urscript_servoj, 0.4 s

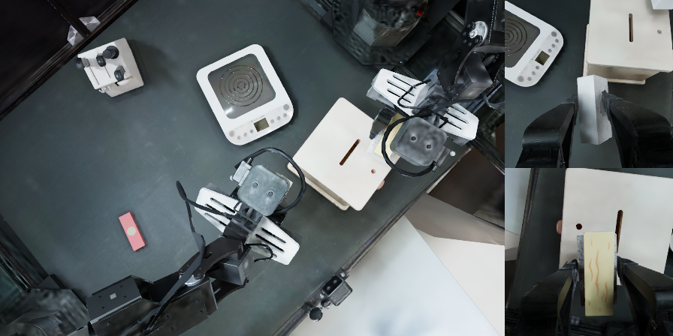R joints 42 -25 40 -13 54 33, -169 -226 165, -10 38 -92, 96 27 1, 36. L joints -19 7 14 37 33 -61, -94 -32 173, 11 -69 -71, -97 -25 8, 25. Camera -103 15 717, 10 -9 -99, -70 -71 0
servoj([0.7313, -0.4294, 0.6918, -0.2327, 0.9414, 0.5761]) # right
rq_move(109) # right
servoj([-0.3248, 0.1266, 0.2504, 0.6509, 0.5781, -1.0561]) # left
rq_move(151) # left

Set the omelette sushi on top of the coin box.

servoj([0.6913, -0.3288, 0.7516, -0.2509, 0.7748, 0.5687]) # right
rq_move(255) # right
servoj([-0.1612, -0.0059, 0.6343, 0.7746, 0.0167, -1.2373]) # left
rq_move(255) # left
